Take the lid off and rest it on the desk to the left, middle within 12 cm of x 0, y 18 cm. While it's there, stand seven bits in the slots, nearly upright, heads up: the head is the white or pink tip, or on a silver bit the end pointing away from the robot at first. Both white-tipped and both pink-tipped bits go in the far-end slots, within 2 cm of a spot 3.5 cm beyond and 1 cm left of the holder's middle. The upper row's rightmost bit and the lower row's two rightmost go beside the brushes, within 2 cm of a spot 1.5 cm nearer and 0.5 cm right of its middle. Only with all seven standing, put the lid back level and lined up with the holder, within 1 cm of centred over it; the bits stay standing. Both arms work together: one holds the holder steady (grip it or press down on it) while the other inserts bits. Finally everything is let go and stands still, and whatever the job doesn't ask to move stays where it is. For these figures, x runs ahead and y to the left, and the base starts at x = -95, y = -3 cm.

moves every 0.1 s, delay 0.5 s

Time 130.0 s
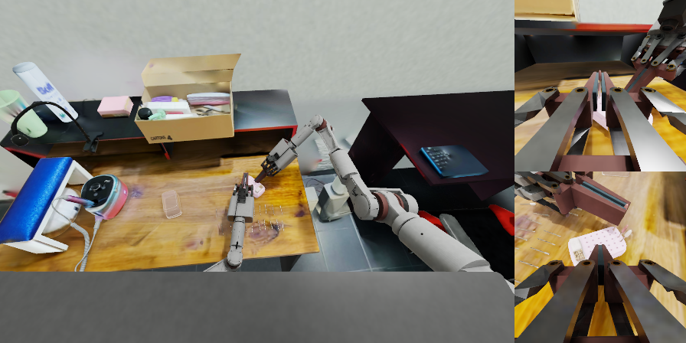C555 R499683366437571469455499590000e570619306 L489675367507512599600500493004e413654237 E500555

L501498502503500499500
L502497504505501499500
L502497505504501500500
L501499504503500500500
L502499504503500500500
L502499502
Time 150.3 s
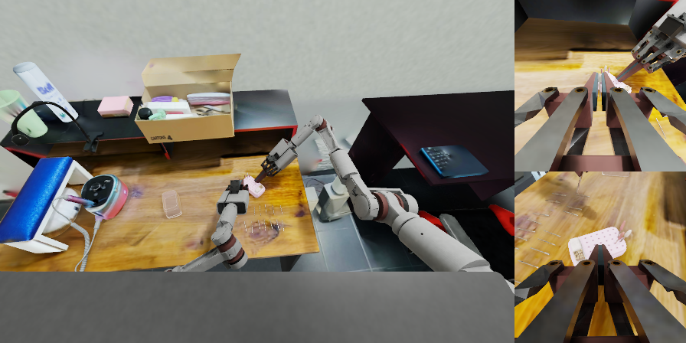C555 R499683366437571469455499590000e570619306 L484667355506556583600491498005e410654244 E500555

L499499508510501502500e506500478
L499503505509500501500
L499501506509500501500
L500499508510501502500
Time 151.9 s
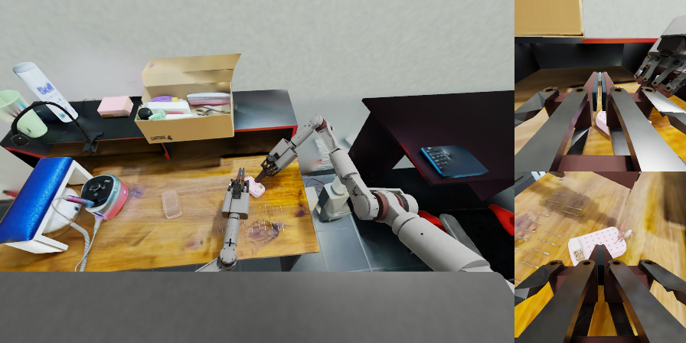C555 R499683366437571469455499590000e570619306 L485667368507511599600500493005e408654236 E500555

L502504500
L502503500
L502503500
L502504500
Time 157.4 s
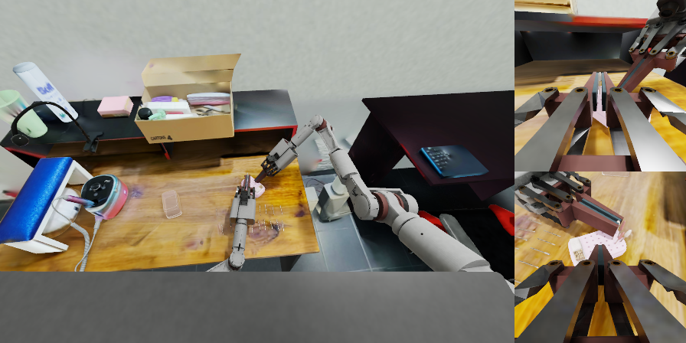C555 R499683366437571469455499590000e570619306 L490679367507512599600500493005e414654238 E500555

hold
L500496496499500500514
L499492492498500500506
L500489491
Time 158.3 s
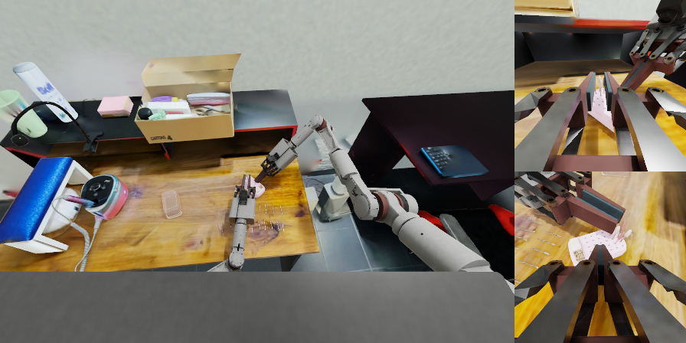C555 R499683366437571469455499590000e570619306 L490676366506513599600500494012e414654236 E500555

L508495493489499498500
L508499493489499498500
L511499492487499499500
L510499494489499498500e515497504
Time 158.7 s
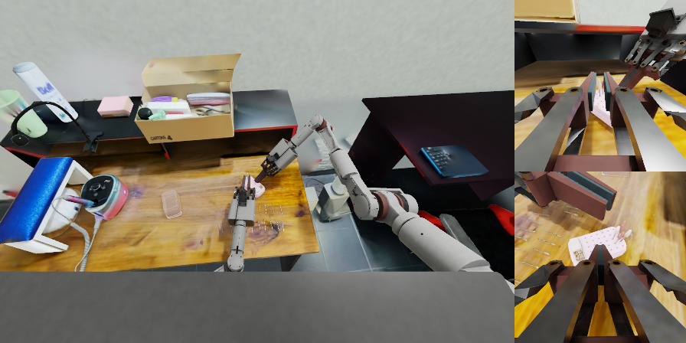C555 R499683366437571469455499590000e570619306 L490673362507520598600499493011e416654230 E500555

L511500495490499498500e510499512
L512500494488500499500
L511501495489499498500
L511501495489499498500
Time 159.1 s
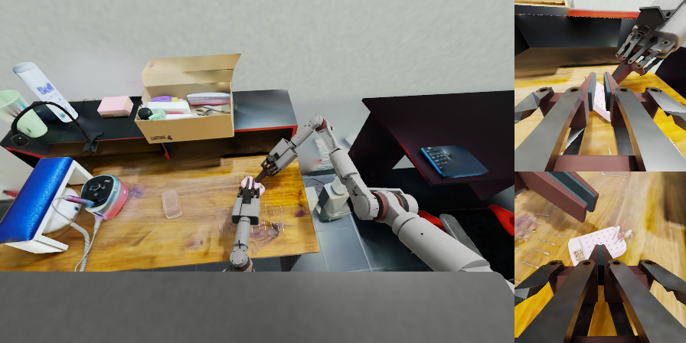C555 R499683366437571469455499590000e570619306 L494672359507535593600497494011e424652225 E500555

L512502494487499499500e514497523
L511500496490499499500e506499529
L512497498491499500500
L512501495488499499500
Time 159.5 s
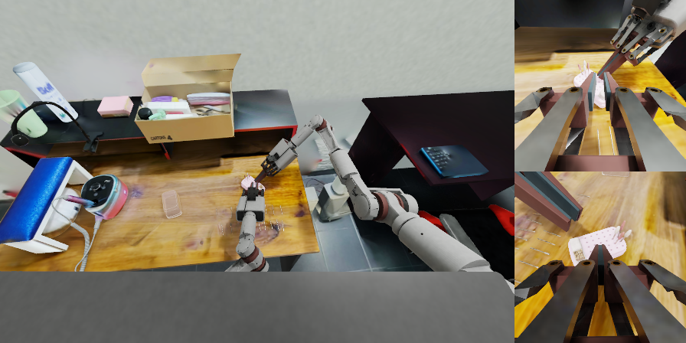C555 R499683366437571469455499590000e570619306 L498674356506553585600493497011e433650228 E500555

L512500495489499498500e508496530
L510499496490498499500e499497542
L512500496488499500500
L511498498490500500500
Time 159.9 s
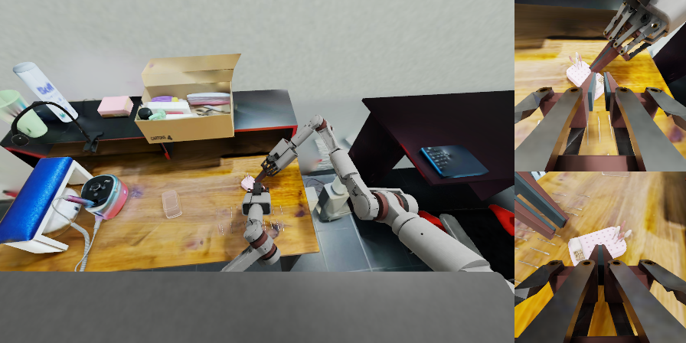C555 R499683366437571469455499590000e570619306 L502675353505567574600493500011e439648236 E500555

L510499497490499500500e500491542
L511501496488498500500e499487550
L509498499490499500500
L510499498490499500500
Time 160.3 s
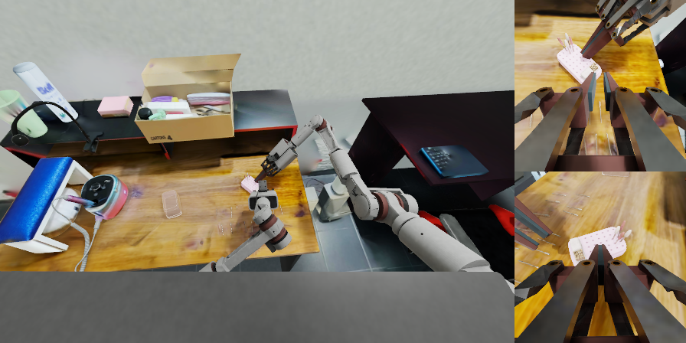C555 R499683366437571469455499590000e570619306 L507677349504580560600492504011e442646248 E500555

L512501495488498500500
L509499498490499501500
L509500498490499501500
L510501497489498501500
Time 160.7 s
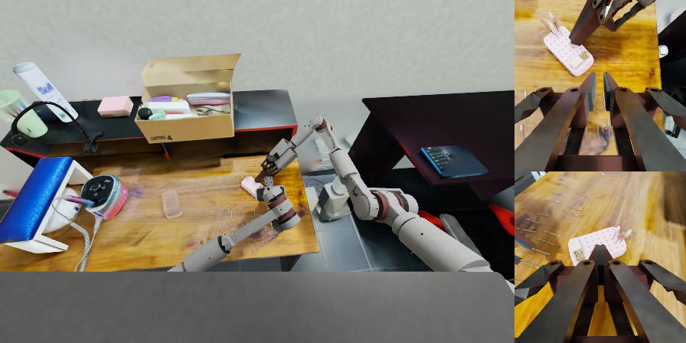C555 R499683366437571469455499590000e570619306 L512677347504589546599492507011e443641266 E500555

L509500497490499500500
L508501498491499500500
L507502498491499501500
L506502499492499501500
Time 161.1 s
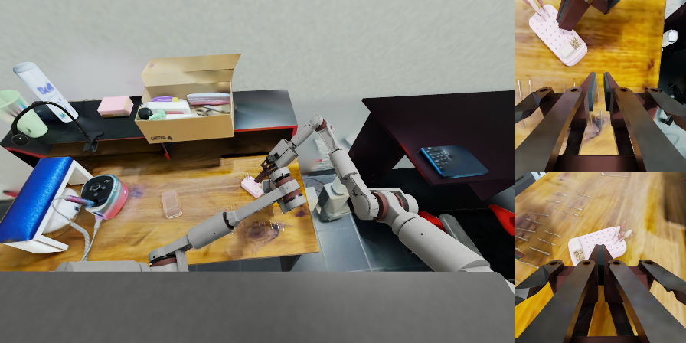C555 R499683366437571469455499590000e570619306 L516679344503596529599494511011e444634280 E500555

L505502500493499501500
L502501501496499501500
L500501502
L501504500499500500500
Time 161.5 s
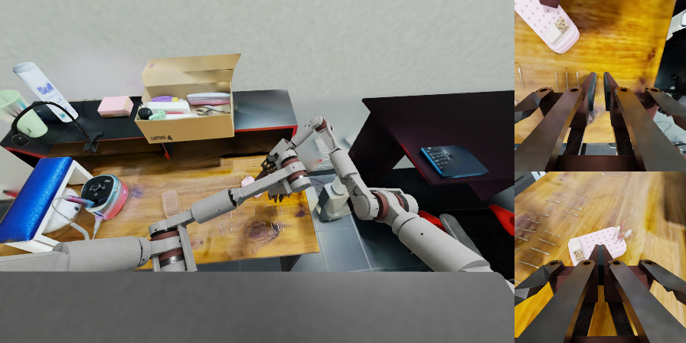C555 R499683366437571469455499590000e570619306 L520680342502599513599497514011e444625293 E500555

L501505499498500500500
L500505499
L501505500499500500500
L501504499498500500500
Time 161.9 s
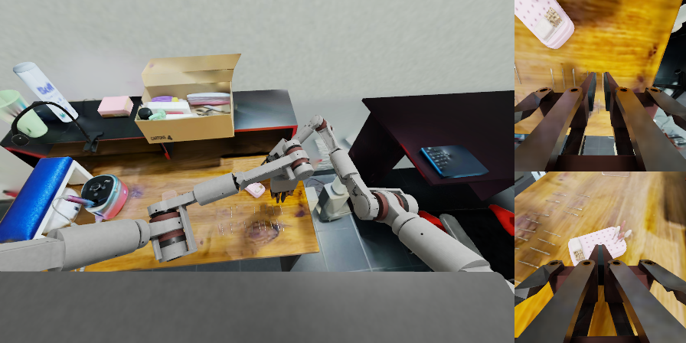C555 R499683366437571469455499590000e570619306 L521681342501600507599498515011e444619300 E500555

L500504500
L501504500499499500500
L501504499
L501503500499500500500
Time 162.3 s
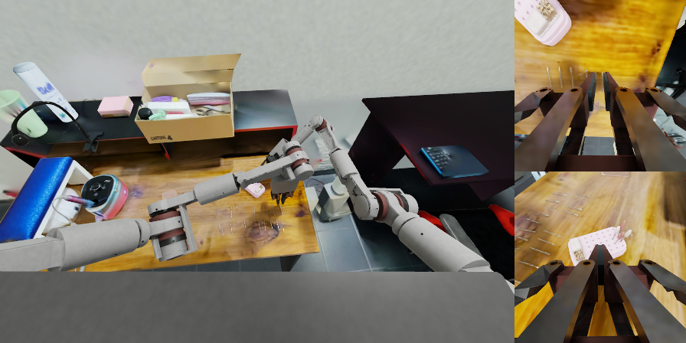C555 R499683366437571469455499590000e570619306 L522683341501600505599499516011e444618300 E500555

L500504500
L500504501498500500500
L501504499
L501503500
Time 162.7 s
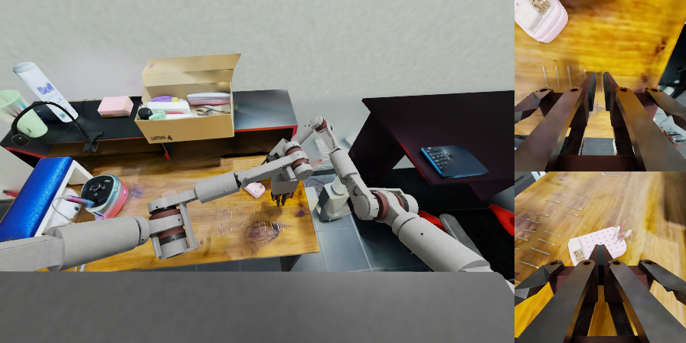C555 R499683366437571469455499590000e570619306 L522685341501600503599499516011e444617301 E500555

hold
hold
hold
hold
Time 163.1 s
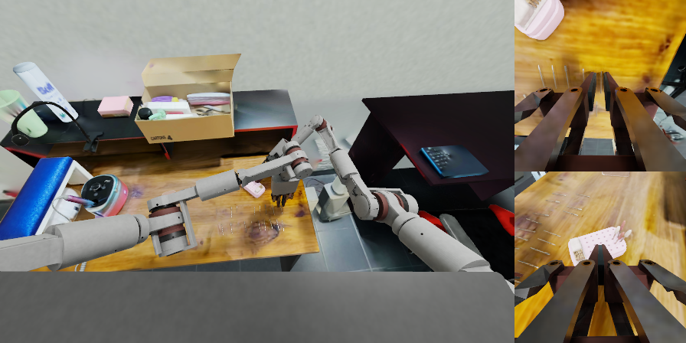C555 R499683366437571469455499590000e570619306 L522687341501600500599499517011e444616302 E500555

L500501500
L500503500
L501504500
L501505500
L501504500
L501504500
L500504500
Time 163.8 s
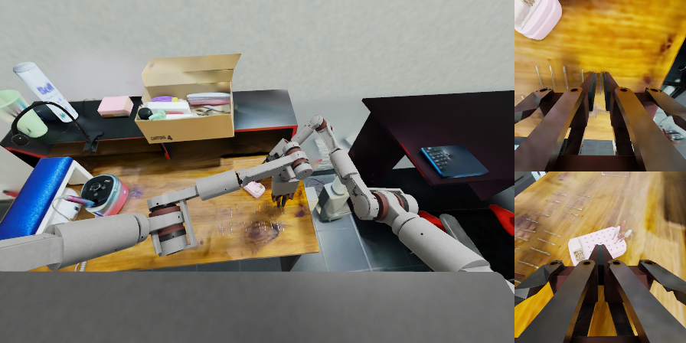C555 R499683366437571469455499590000e570619306 L523688341501600500599499517011e444616303 E500555

L499504500
L499504501
L500504500
L500502500
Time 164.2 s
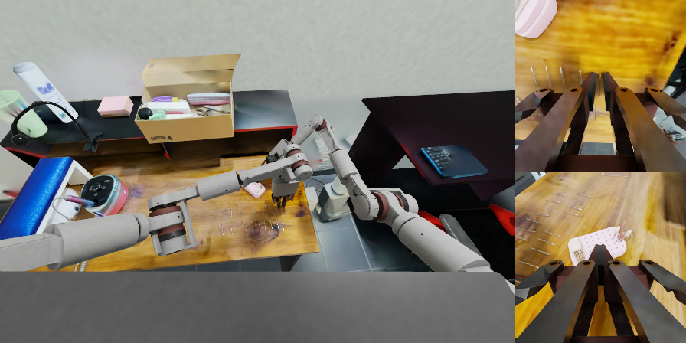C555 R499683366437571469455499590000e570619306 L523690341501600500599499516011e444616303 E500555

hold
hold
hold
L500501500499500500495
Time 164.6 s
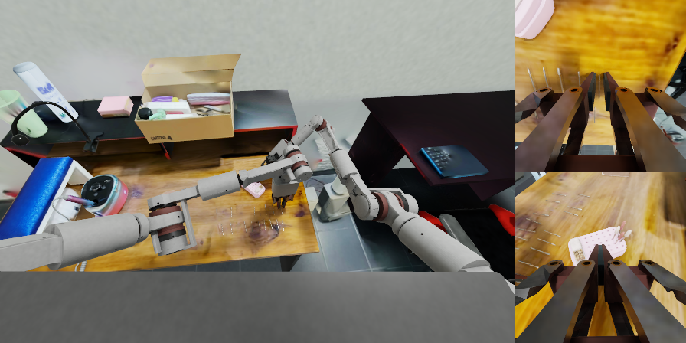C555 R499683366437571469455499590000e570619306 L523691341501600501599499517011e444615303 E500555

L500501500499500500495
L500500500500500500495
hold
hold
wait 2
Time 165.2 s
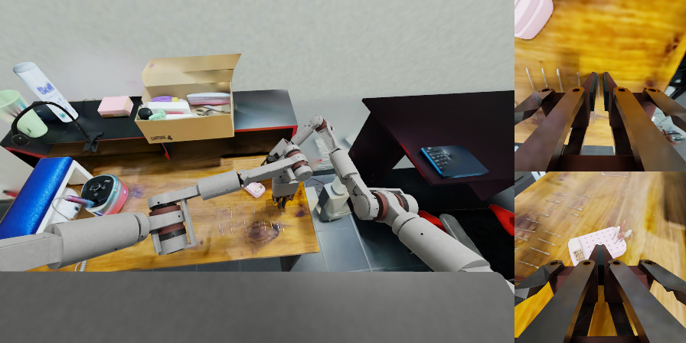C555 R499683366437571469455499590000e570619306 L523691341501600500599499517006e444615303 E500555

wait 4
L500499500505500501500
L500499500509500502500
L500500498510500502500
L500500498510500501500e504522476
L501496496505500500500e504514483
L501492496
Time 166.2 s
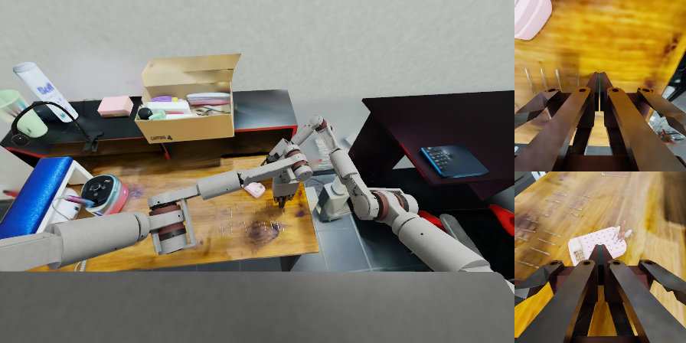C555 R499683366437571469455499590000e570619306 L524691342501600503599499517001e444616302 E500555

L501487500
L501486500
L501491500
L500498501
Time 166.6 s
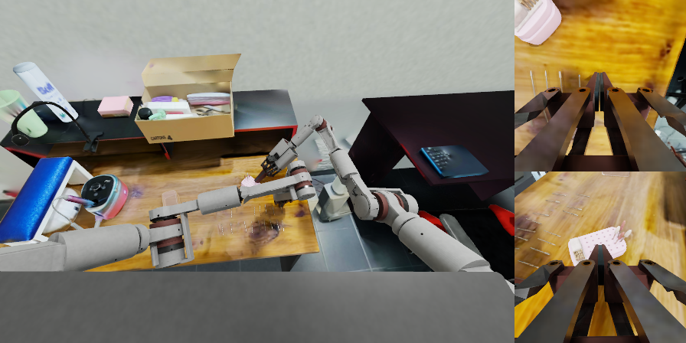C555 R499683366437571469455499590000e570619306 L523691342498599516599499517001e444621298 E500555

hold
hold
L500495500504501500500
L500490501508502500500
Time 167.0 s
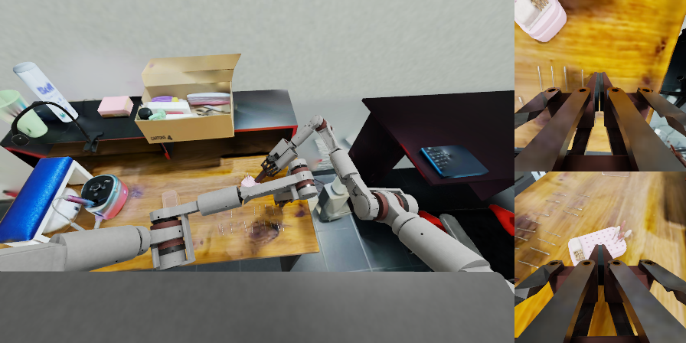C555 R499683366437571469455499590000e570619306 L523687341498599516599499516001e444621297 E500555

L501489500509502500500e503518478
L501490498509502499500e503519475
L500491498509502499500
L498492499509501500500
L496492501509501500500
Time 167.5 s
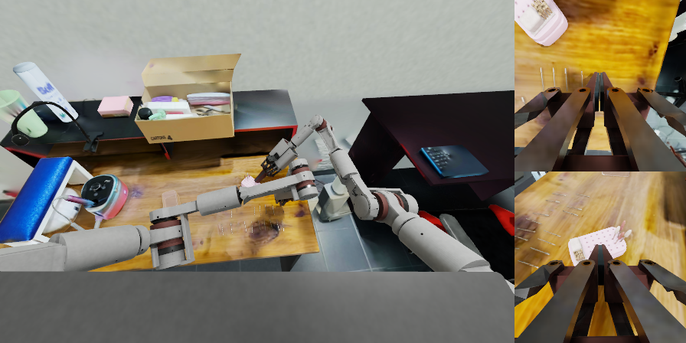C555 R499683366437571469455499590000e570619306 L524683342499597522599498516001e444623295 E500555

L495494501509502500500
L494495502509502500500
L493495502509501500500
L492496502509501500500
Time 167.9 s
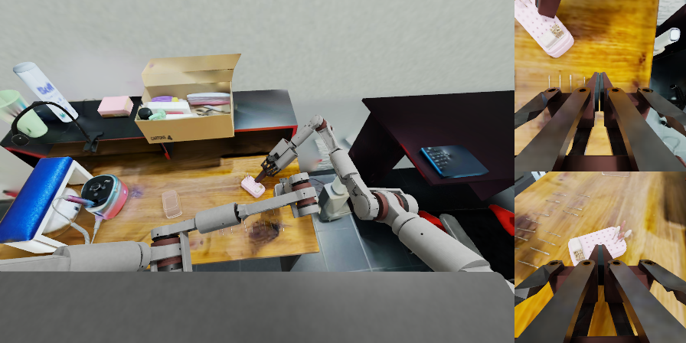C555 R499683366437571469455499590000e570619306 L522679343499593537599496513001e444630286 E500555

L492497502508502500500
L491498503509502500500
L491498504509501500500
L491498503509501500500
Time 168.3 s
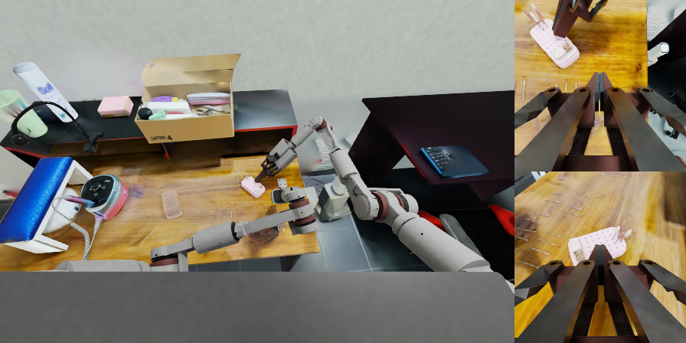C555 R499683366437571469455499590000e570619306 L520675345500587550599494510001e444637275 E500555

L491498504509502500500e491511474
L490499503509502500500
L491499503509501500500
L491498504509501501500e491508479
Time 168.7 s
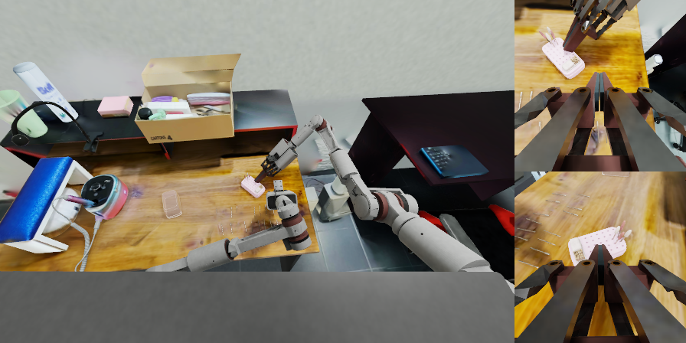C555 R499683366437571469455499590000e570619306 L516674347501579562600493506001e441642265 E500555

L491499503509501501500e491508477
L491499503509501500500
L490498504509501501500
L491498504509501501500e491506478
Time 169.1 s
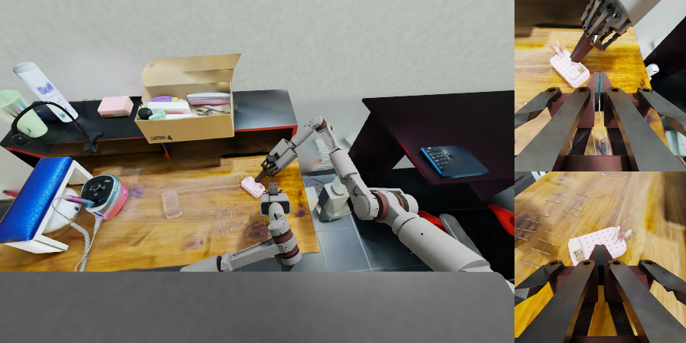C555 R499683366437571469455499590000e570619306 L513672349503568573600493503001e436647257 E500555

L491498504509501501500e493506472
L489501502508501501500
L491498504509501501500
L491497505510501501500e491503480
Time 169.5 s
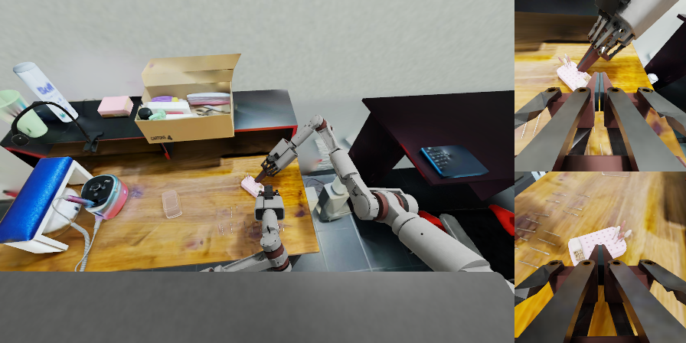C555 R499683366437571469455499590000e570619306 L509670351504557582600494500001e430650249 E500555

L491497505510501501500e494503474
L488502502508500501500
L490498504509501501500
L490497505510501501500e491502486
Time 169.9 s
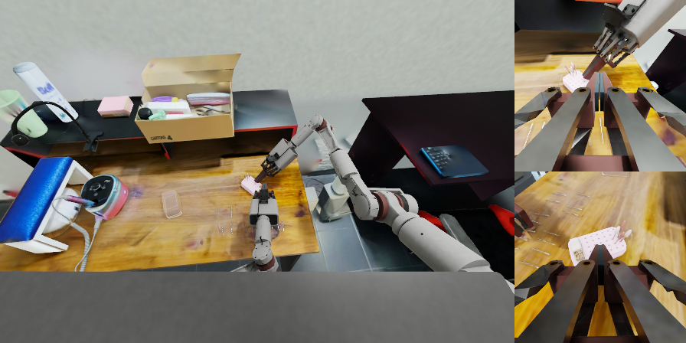C555 R499683366437571469455499590000e570619306 L505669353504546589600494498001e425652242 E500555

L491497505510501501500e495501482
L489500504509500501500
L490499505509500501500
L491498506509501501500e493501496
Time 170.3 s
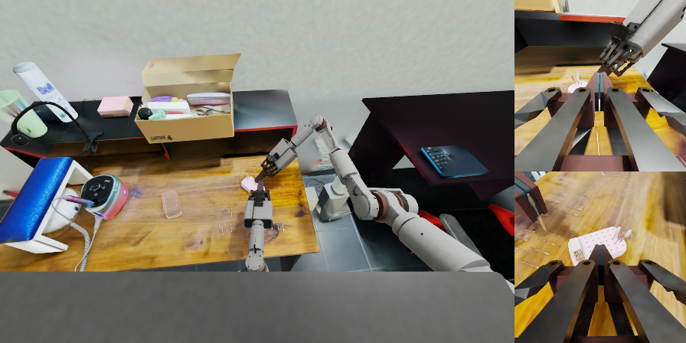C555 R499683366437571469455499590000e570619306 L502667355506532595600496495001e421653237 E500555

L491497506510501502500e495500494
L490502505506500501500
L493504506504500501500
L494503506503500501500
